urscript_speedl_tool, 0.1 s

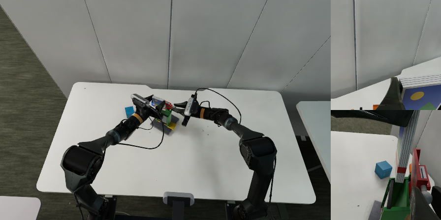R 73 816 524, -88 29 38, 34 -19 92, 15. L -19 756 522, 60 11 79, 80 -12 -59, 61. Camera 1042, 2 85 53, 100 -3 0

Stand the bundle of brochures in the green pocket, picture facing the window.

speedl(in_tool([0.000, 0.000, 0.000, 0.00, 0.00, 0.00]), a=5) # right
rq_move(218) # right
speedl(in_tool([-0.027, 0.016, 0.019, -0.11, 0.04, 0.13]), a=5) # left
rq_move(202) # left
